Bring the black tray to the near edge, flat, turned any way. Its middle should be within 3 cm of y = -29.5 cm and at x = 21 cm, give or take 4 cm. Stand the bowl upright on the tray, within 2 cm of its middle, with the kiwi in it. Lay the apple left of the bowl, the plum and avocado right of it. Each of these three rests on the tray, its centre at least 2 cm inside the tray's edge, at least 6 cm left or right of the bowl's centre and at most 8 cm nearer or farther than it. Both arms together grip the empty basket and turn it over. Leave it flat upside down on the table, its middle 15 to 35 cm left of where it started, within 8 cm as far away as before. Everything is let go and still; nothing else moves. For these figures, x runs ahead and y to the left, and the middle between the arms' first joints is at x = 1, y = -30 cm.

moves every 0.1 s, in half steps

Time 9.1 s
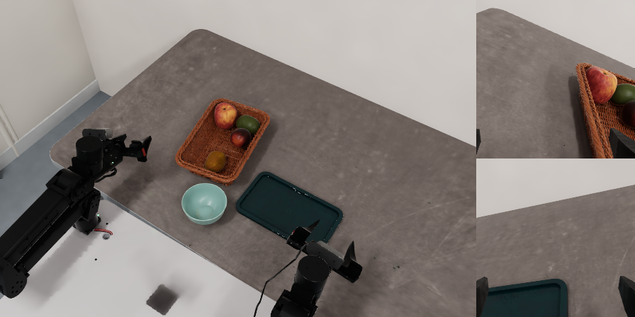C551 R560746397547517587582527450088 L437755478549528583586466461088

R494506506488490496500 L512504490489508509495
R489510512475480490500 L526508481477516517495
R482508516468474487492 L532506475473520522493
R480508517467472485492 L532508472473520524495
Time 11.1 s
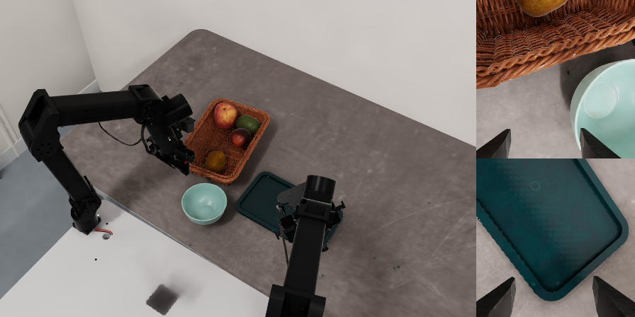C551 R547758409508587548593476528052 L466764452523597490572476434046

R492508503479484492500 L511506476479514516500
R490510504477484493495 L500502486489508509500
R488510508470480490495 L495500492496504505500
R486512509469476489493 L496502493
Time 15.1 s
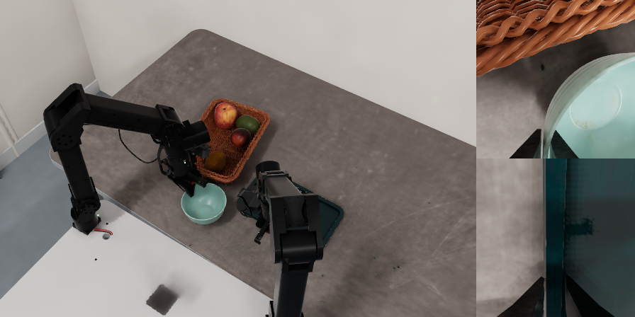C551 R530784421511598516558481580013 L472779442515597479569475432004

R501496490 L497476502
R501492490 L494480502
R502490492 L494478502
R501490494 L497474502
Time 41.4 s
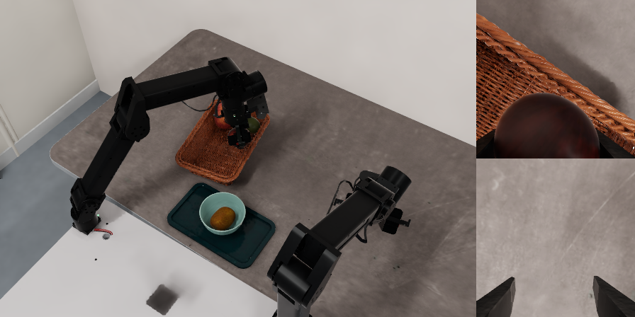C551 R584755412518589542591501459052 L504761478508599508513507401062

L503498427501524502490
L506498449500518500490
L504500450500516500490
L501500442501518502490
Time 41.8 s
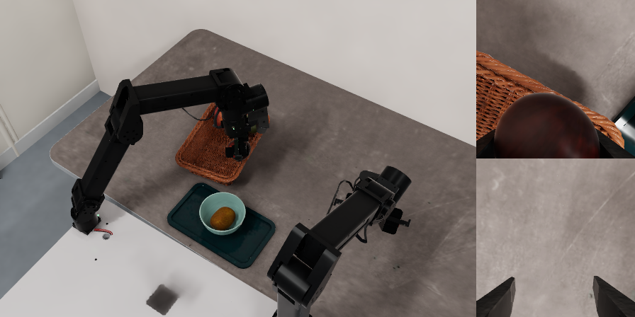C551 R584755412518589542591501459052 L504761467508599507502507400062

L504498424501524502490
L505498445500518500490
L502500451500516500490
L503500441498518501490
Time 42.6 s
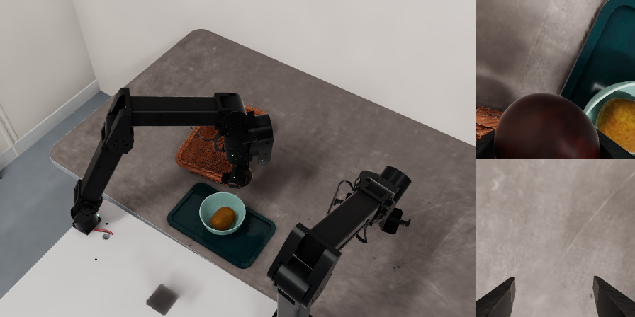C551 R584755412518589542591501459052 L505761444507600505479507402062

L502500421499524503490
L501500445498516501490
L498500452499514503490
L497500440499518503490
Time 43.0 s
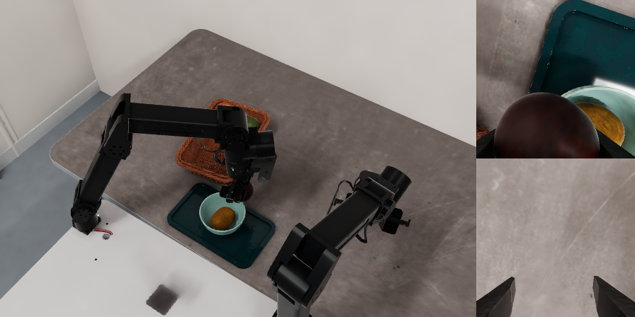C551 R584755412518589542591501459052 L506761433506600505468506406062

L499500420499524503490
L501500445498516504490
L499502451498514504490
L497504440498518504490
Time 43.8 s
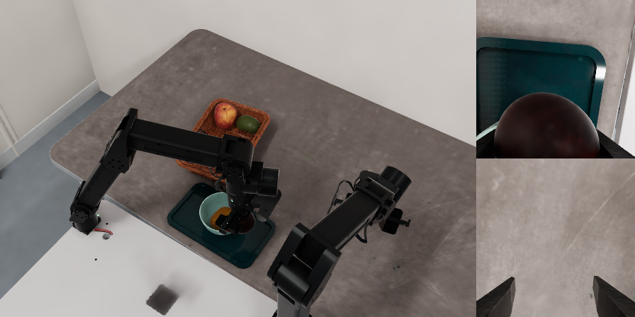C551 R584755412518589542591501459052 L506762410504600503448505415062

L500530448499516503490
L499544461499512503490
L501556476498508501490
L503566486498506501490
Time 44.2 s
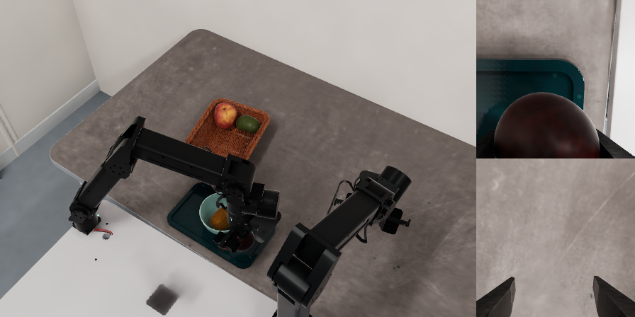C551 R584755412518589542591501459052 L505771404503600503442504418062

L504562491
L503552493
L503546493
L501528494
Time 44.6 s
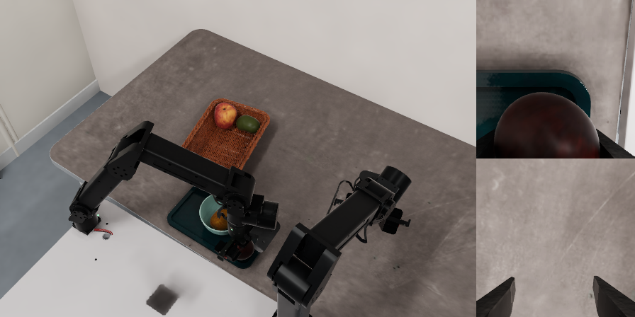C551 R584755412518589542591501459052 L505780403503600503442504419062

L501516497
L501508497498502501514
L500506496498502501512
L500506496498502501509
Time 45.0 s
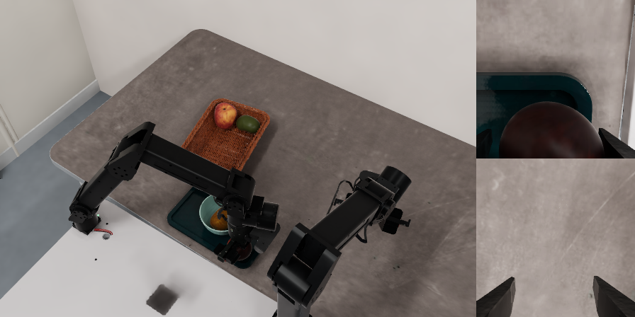C551 R584755412518589542591501459052 L506781403503600503442504419072

L500504496
L498488497
L498470497
L496442500
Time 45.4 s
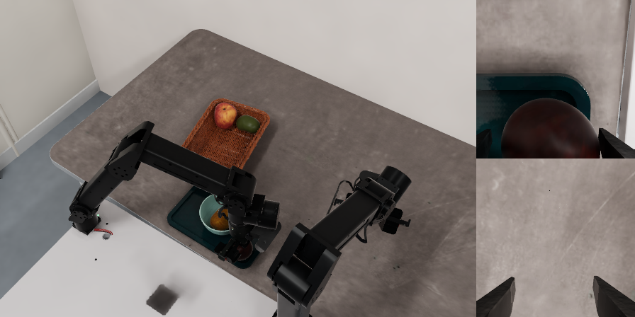C551 R584755412518589542591501459052 L506778403503600502442504419072

L494424502
L490412511
L487412520
L486446516
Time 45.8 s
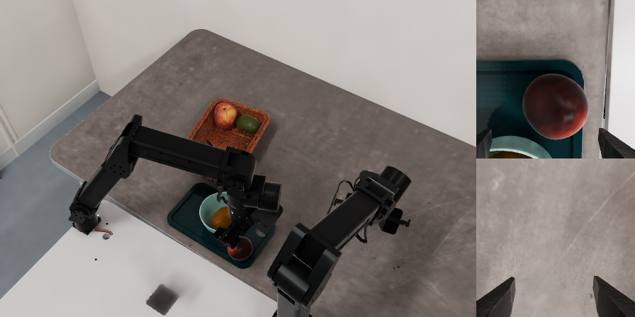C551 R584755412518589542591501459052 L506763405504600502441504419072

L488480508
L493498500
L496500498
hold
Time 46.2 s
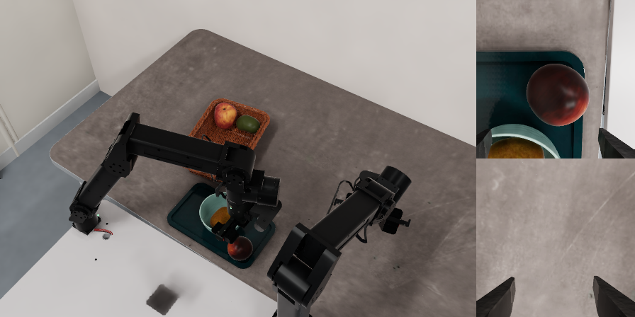C551 R584755412518589542591501459052 L505761406503600502441503419072

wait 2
L506500510
L521502541500500496500
L539504587502498492500
L556504640503496486500
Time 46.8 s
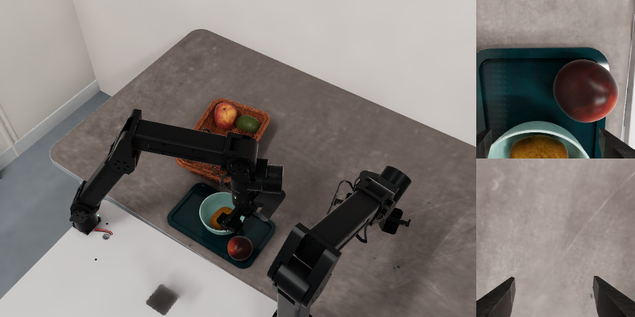C551 R584755412518589542591501459052 L510762416505600502442504419072

L560504677506498484500
L551504707508498483500
L531506727513500483500
L507504735516500485500
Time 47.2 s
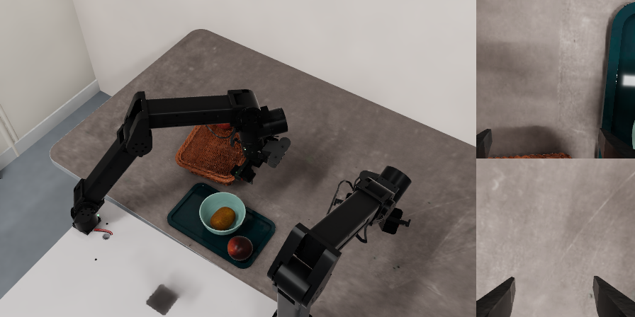C551 R584755412518589542591501459052 L517763451514599506446513417072

L485502730517502487500
L467500713520502490500
L458500681519502493500
L459500637516502495500
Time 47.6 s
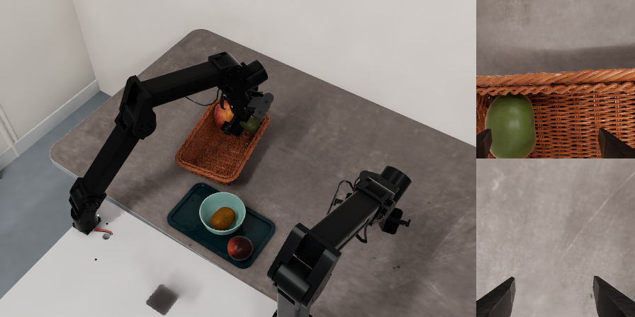C551 R584755412518589542591501459052 L510763497521596518450527418072

L474500583510502496500
L492500536
L504500507
L504500500
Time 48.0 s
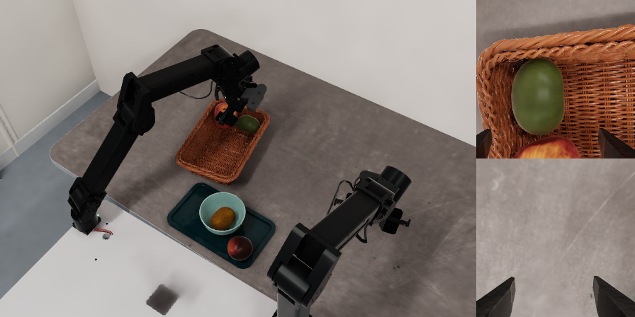C551 R584755412518589542591501459052 L508763505522595521449529419072

L504500500
L504500502
L504500502
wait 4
L500512504506500494500
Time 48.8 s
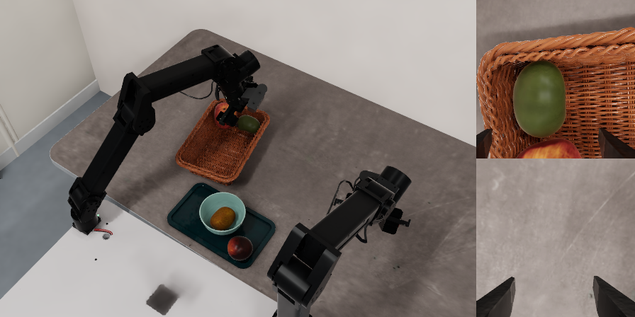C551 R584755412518589542591501459052 L508764505523595521449530419072

L500524507511498488500
L508536516514498484493
L516540525516498480493
L518540524512498485495
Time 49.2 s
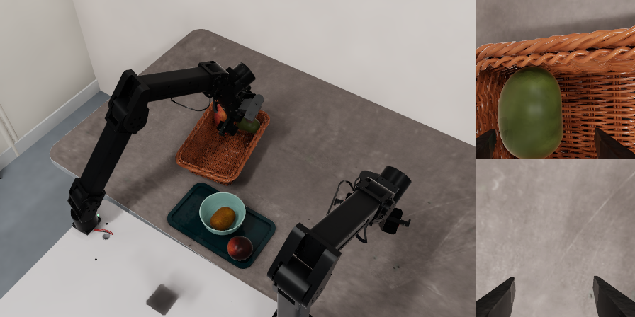C551 R584755412518589542591501459052 L509773506530592526452538421066

L519534523509500492500
L519528519504500495500
L510534512
L507520507
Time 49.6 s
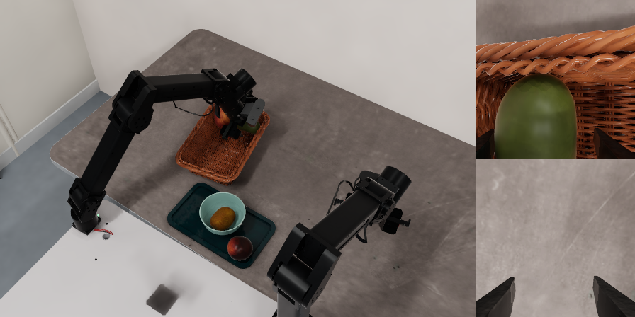C551 R584755412518589542591501459052 L512779509532590528454541421065

L506508506
L505500504502500499460
L502500503502500499460
L497502499499500503460
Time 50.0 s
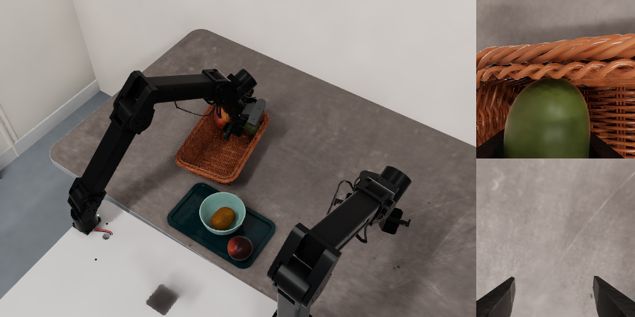C551 R584755412518589542591501459052 L513779510533590529454542422049

L497504499499500503460
L497502499499500503460
L496502498501500502460
L495488496
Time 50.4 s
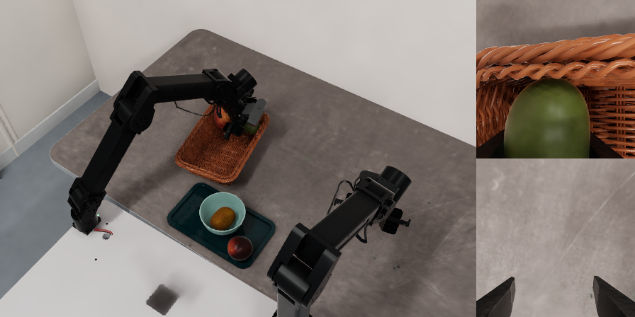C551 R584755412518589542591501459052 L513779510533590529454542422049

L492472495
L487446487
L489420486
L490406480
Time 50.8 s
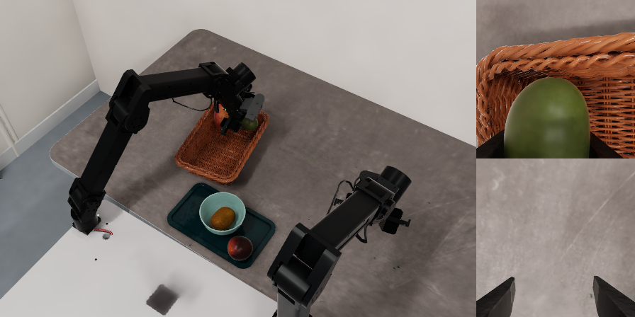C551 R584755412518589542591501459052 L511772507532591528453541422049

L487408473
L492444479
L496476490
L496494500
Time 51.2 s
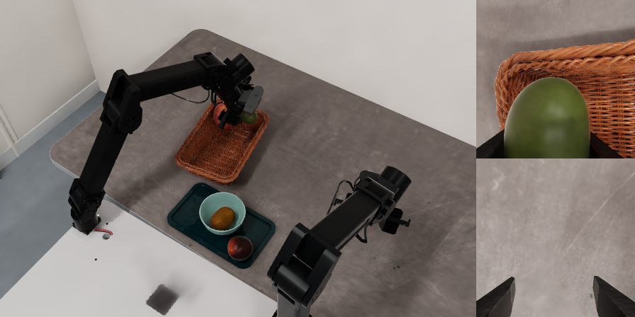C551 R584755412518589542591501459052 L510761504533590528452542423049

L498494504
L498494504
L498494504
L499494503
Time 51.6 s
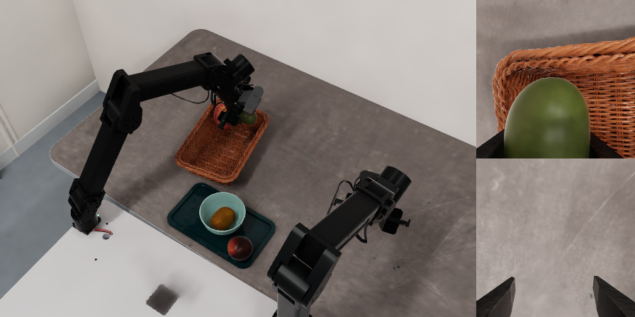C551 R584755412518589542591501459052 L509761504532590528452541422049

L501494502
L501494502
L501496502
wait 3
L505498471498500501490
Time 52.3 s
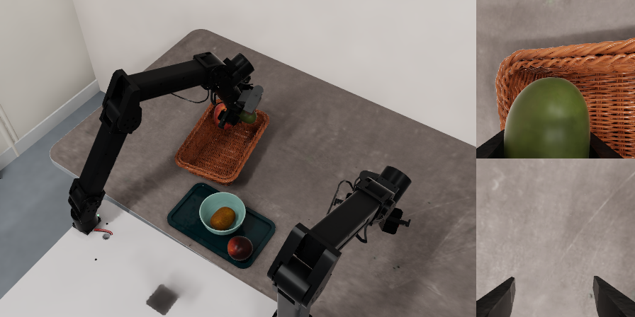C551 R584755412518589542591501459052 L509760504532590529453542422049

L507500441497502502490
L511502431496504505490
L510504430496506505490
L504508429497504507490
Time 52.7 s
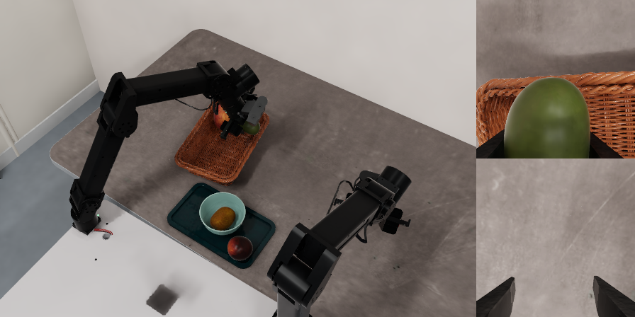C551 R584755412518589542591501459052 L511760491531591527450540423049

L505506426497504507490
L505504445496502505490
L503504446496502505490
L502506437496502505490
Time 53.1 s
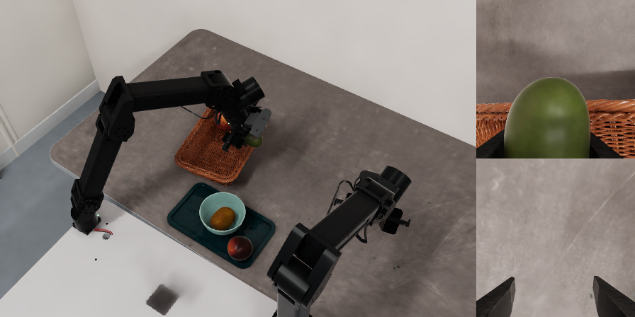C551 R584755412518589542591501459052 L513760480530592525448538423049

L504506424497504507490
L503504441496504505490
L501504445497502507490
L501504438497502507490
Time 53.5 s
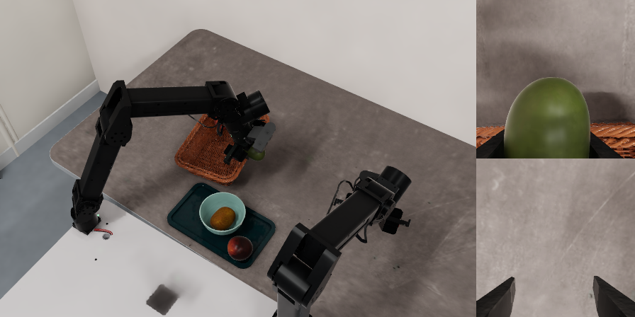C551 R584755412518589542591501459052 L514760469528593523445535424049

L504506421497504507490
L503504441496502505490
L500504448497502507490
L502504440497502507490
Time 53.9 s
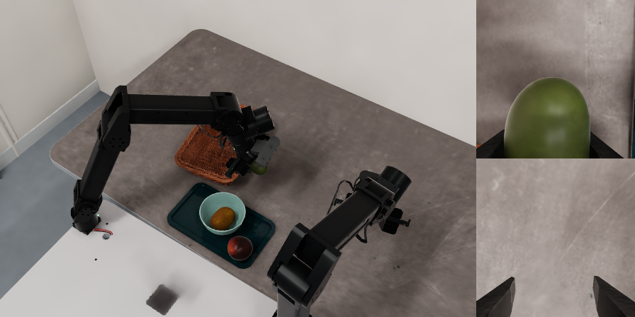C551 R584755412518589542591501459052 L516760455527594521442533425049

L507506425497504507490
L503510441497504507490
L501510450498502508490
L503508441498502508490
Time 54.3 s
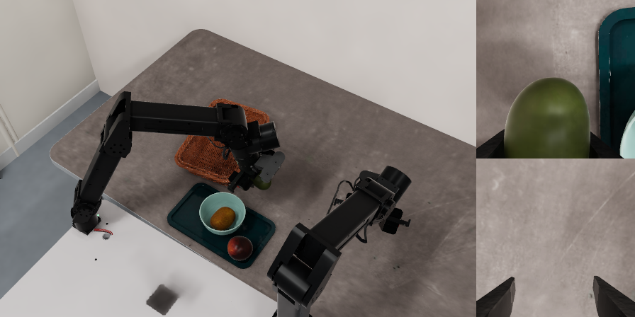C551 R584755412518589542591501459052 L518760444525595519440530426049

L504508424496504509490
L500508441497502507490
L498518449497502507490
L502526444498502508490
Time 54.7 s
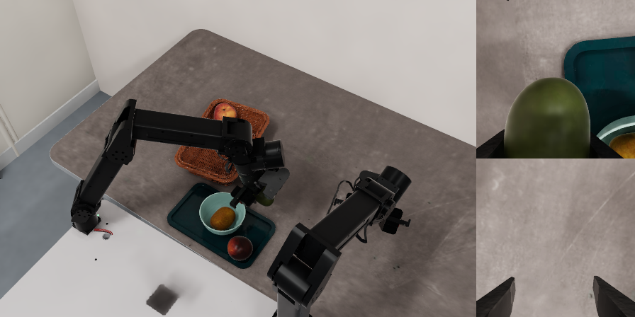C551 R584755412518589542591501459052 L519760433524596517437528427049

L504528438498504508490
L502544447497504507490
L500562462
L499572479
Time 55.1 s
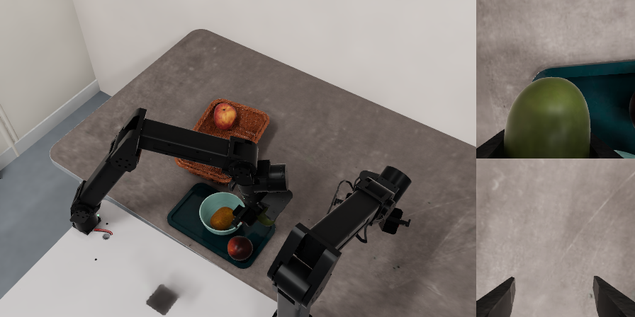C551 R584755412518589542591501459052 L519769422521597515435525428049

L500570493
L502558496
L502552499
L499534498
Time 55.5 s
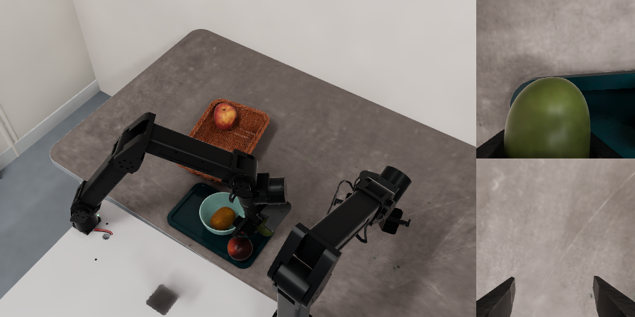C551 R584755412518589542591501459052 L520779422521597515435525428049

L499520498
L498510501501500502514
L496508500500500504512
L496508500500500504510
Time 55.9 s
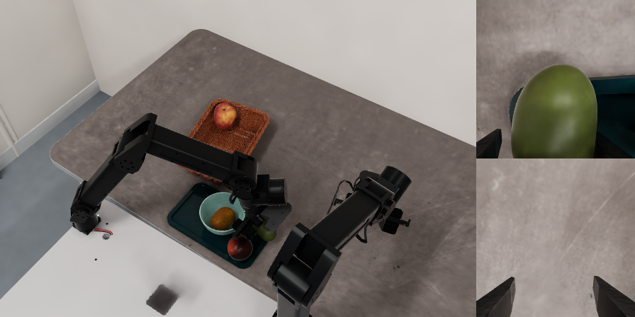C551 R584755412518589542591501459052 L520780422521597515436525428059

L493508500
L492492498
L490476499
L492448498
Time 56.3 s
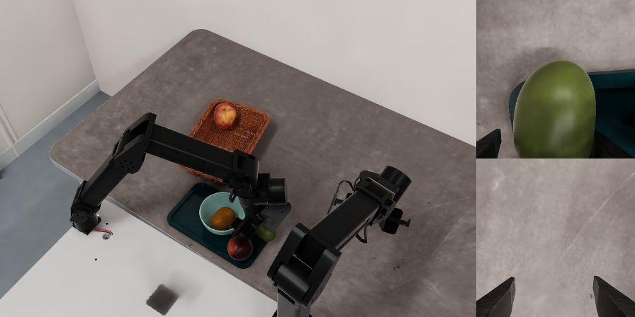C551 R584755412518589542591501459052 L519778422519597515435524428060

L489426498
L488414508500502500527
L487414517501502502527
L488450515499502503516
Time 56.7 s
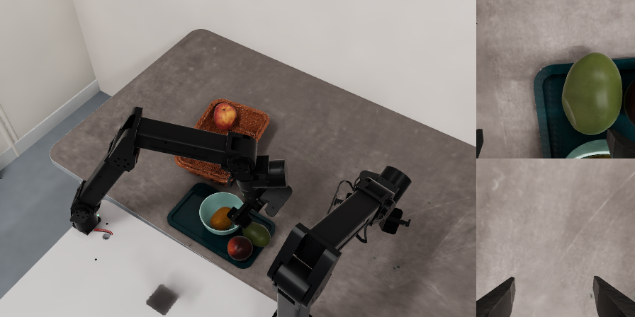C551 R584755412518589542591501459052 L519762423521597515436525428085

L490484506
L493502500
L495502496
L497502495
L497502495
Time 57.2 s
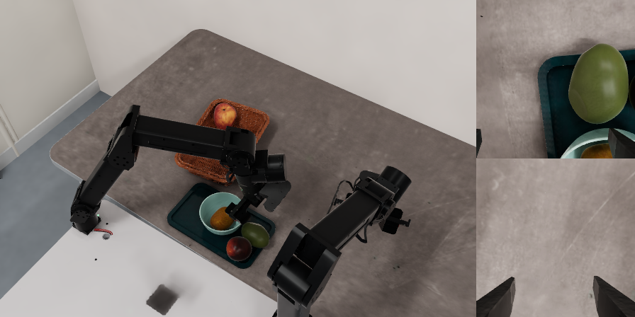C551 R584755412518589542591501459052 L518761424520597515436525428086

L498500497
hold
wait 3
L503500519502492499500
L507502574505476497500
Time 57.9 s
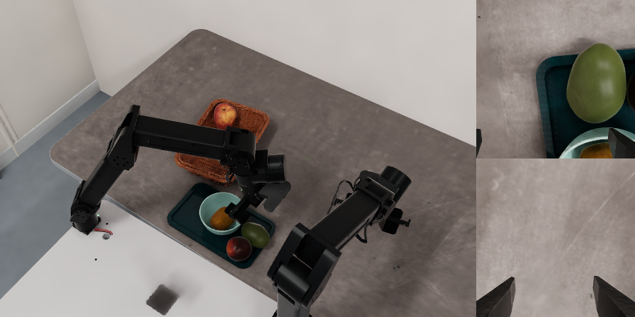C551 R584755412518589542591501459052 L518761425520597515436524427086

L505504649508452495500
L493506720514428491500
L470506758517416489500
L439504766517412489500
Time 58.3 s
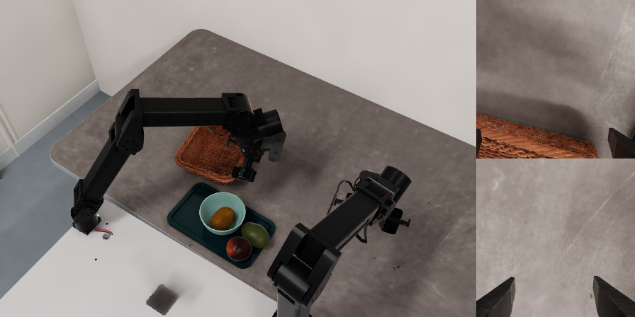C551 R584755412518589542591501459052 L514762467514595529476532408086

L413502754517414489500
L399500721518422491500
L406500669516436492500
L438500601511460495500
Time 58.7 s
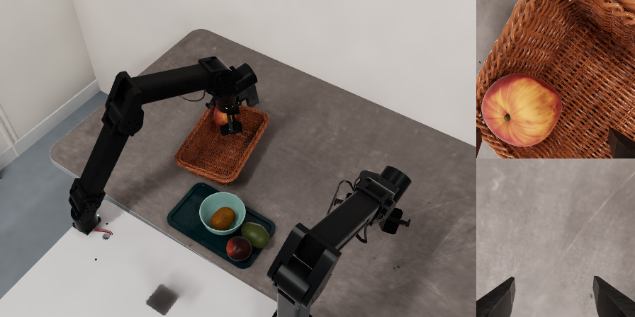C551 R584755412518589542591501459052 L495762506501591542521541411086

L475502542506482498500
L496500509502494499500
L504498502
hold
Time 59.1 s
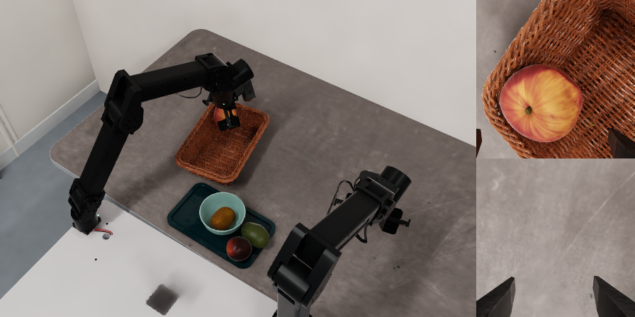C551 R584755412518589542591501459052 L493762509500590543525542413086

hold
hold
hold
hold
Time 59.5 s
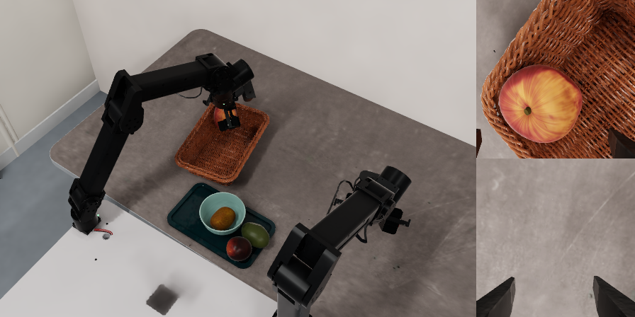C551 R584755412518589542591501459052 L493763509500590543526541413086

L499522513503492501500
L497544521503486501500
L497560528500486500500
L498562530500488500500
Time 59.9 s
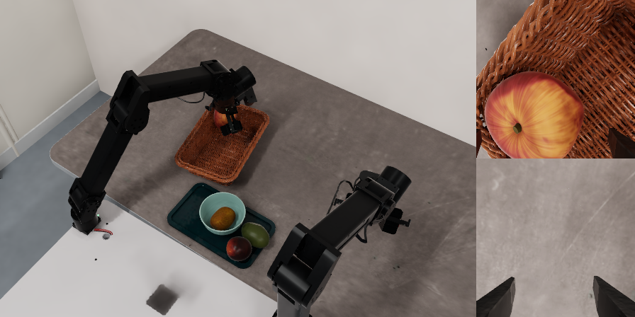C551 R584755412518589542591501459052 L494770511497590543530542414086

L498550530502494499500
L498540523
L499526510
L501518502
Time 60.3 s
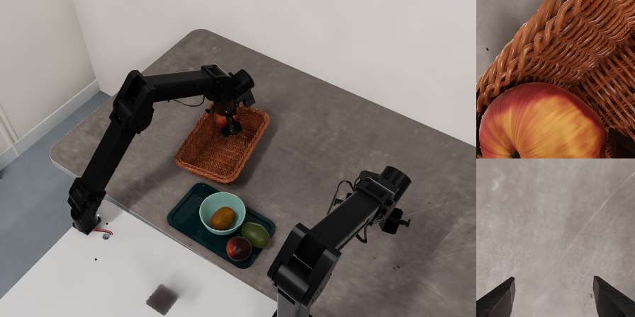C551 R584755412518589542591501459052 L492777517495589545534544417086

L502510499
L501508497
L501508497497502499460
L501506497497502499460
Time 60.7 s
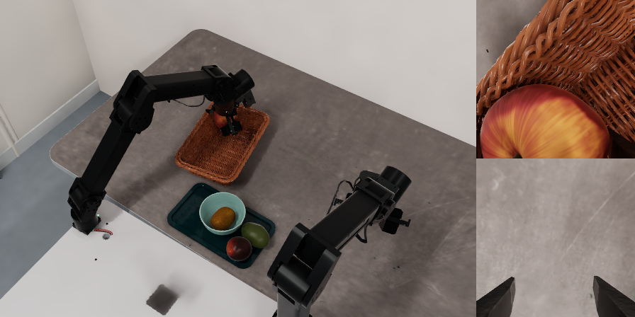C551 R584755412518589542591501459052 L493777517496589545534544417081

L500506496496502500460
L500506496496502500460
L499492491497502499460
L500478488
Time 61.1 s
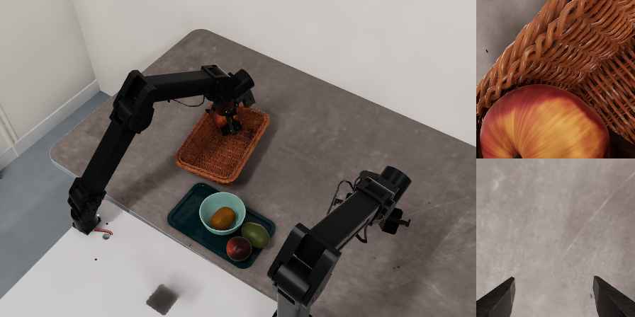C551 R584755412518589542591501459052 L493777517496589545534543417080

L499452479
L499426477
L497410473
L491410468
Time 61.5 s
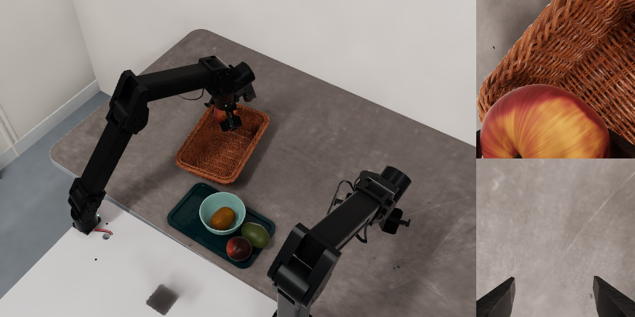C551 R584755412518589542591501459052 L493766511497591542532541415080

L491444478
L493472493
L493490504504496502490
L495490508504496502490
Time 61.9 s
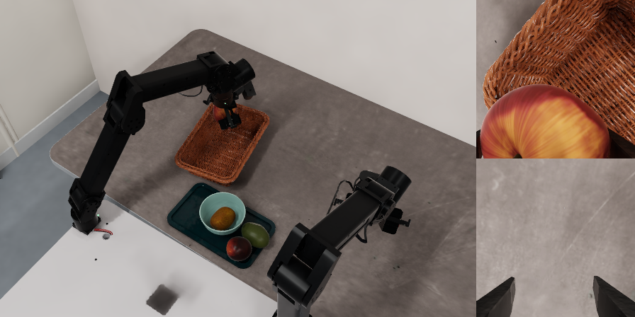C551 R584755412518589542591501459052 L493761508497591542532540414080

L496490509506496501490
L495492508506496501490
L497494507
L498494504
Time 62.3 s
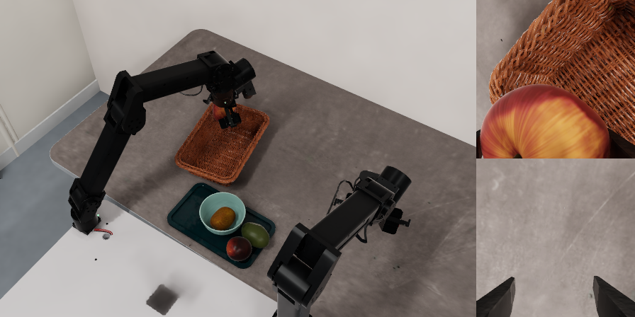C551 R584755412518589542591501459052 L492761509495590543533542415080

L499496503
L501496502
L501496502
hold
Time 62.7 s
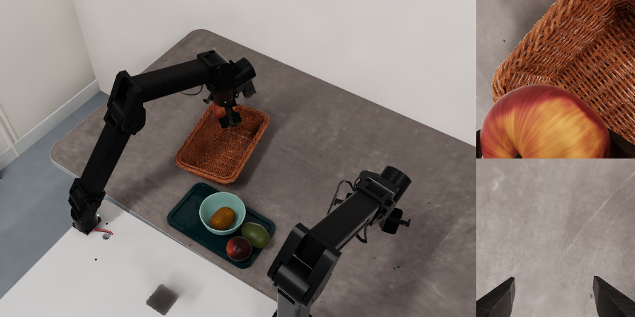C551 R584755412518589542591501459052 L492760509496590544533543416080

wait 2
R482502516500498504500 L489500471
R465502531499498510500 L481500444499500498490
R465502531498498511500 L486498440
R458504534497500514500 L490498443
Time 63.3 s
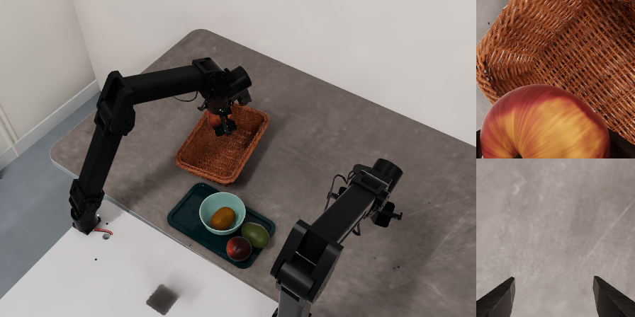C551 R578755418513590542592505461052 L488760500495590543533542415080

R449504542496500517500 L484500437500500496490
R441506549495498518500 L479500430
R461504532497500514500 L490498454
R460504530497500514500 L488500455
